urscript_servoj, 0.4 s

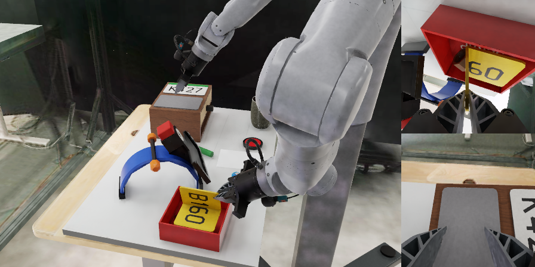R joints -26 -31 -13 -87 103 16 -25, 490 -293 172, 52 3 -85, 6 -100 0, 45. L joints 51 -33 35 -106 98 49 -35, 262 176 114, 76 -25 -60, 4 94 -34, 4. Camera 131 865 680, 20 -85 -49, -97 -23 0
servoj([-0.4583, -0.5352, -0.2296, -1.5198, 1.8021, 0.2879, -0.4414]) # right
rq_move(110) # right
servoj([0.8881, -0.5829, 0.6095, -1.8447, 1.7114, 0.8624, -0.6027]) # left
rq_move(242) # left

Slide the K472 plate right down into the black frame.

servoj([-0.4583, -0.5352, -0.2283, -1.5198, 1.8041, 0.2886, -0.4414]) # right
rq_move(107) # right
servoj([1.0109, -0.6181, 0.4955, -1.7466, 1.7105, 0.8457, -0.5554]) # left
rq_move(190) # left
